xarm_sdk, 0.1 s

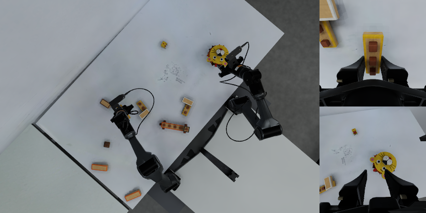R 222 -374 170, 57 -10 -82, -17 -99 0, 47. L 468 176 57, 25 -5 -97, 21 98 0, 31. Camera 284 52 1340, 3 -3 -100, -75 -66 0
right.set_servo_cartesian([222.1, -373.9, 170.1, -180.0, -35.1, -9.7])
right.set_gripper_position(403)
left.set_servo_cartesian([468.3, 176.4, 57.1, -179.9, 14.6, 167.9])
left.set_gripper_position(264)

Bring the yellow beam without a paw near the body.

right.set_servo_cartesian([222.1, -373.9, 169.9, -180.0, -35.1, -9.7])
right.set_gripper_position(412)
left.set_servo_cartesian([448.6, 136.5, 82.1, -179.3, 13.5, 170.0])
left.set_gripper_position(0)
